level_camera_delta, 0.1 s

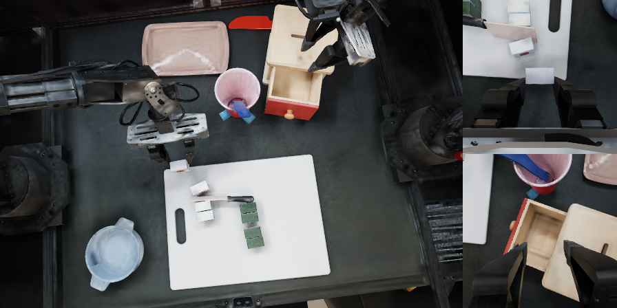R 143 529 293, -49 85 -19, -23 9 97, 42. L -123 631 108, 7 91 -41, -99 1 -17, 35. Camera 714, -1 98 19, 100 1 0

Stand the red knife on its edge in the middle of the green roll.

R514506532496504507501 L516502495500500500465
